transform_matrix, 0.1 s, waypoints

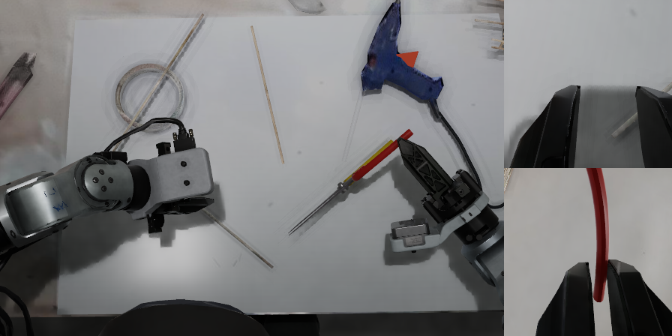R 273 -223 128, 75 66 -1, -20 24 95, 6. L 220 8 67, 7 -70 -71, -98 -17 7, 25. Camera 143 2 846, 13 -6 -99, 2 -100 7
right matrix: -0.632 -0.195 0.750 0.273 0.711 0.240 0.661 -0.223 -0.309 0.951 -0.013 0.128; gripper: 0.006
left matrix: 0.169 -0.983 0.073 0.220 -0.696 -0.171 -0.697 0.008 0.698 0.067 -0.713 0.067; gripper: 0.025

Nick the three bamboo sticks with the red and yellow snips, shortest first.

right matrix: -0.629 -0.200 0.751 0.273 0.712 0.239 0.660 -0.224 -0.311 0.950 -0.008 0.129; gripper: 0.000
left matrix: 0.543 -0.772 0.331 0.247 -0.473 -0.607 -0.639 -0.010 0.694 0.191 -0.694 0.072; gripper: 0.026
